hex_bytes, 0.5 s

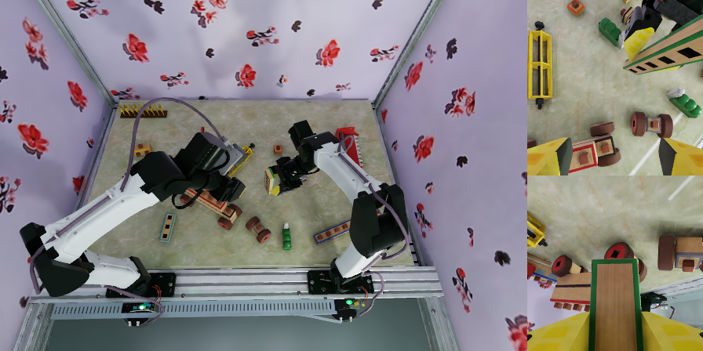R 41 768 389, -63 77 -12, 43 21 -88, 31. L -72 661 348, 46 81 37, 71 -9 -70, 57. Camera 912, 2 88 48, 100 -2 0

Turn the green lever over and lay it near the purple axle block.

7068138C9787675899FFF86C89C7C978C8C69ED61B
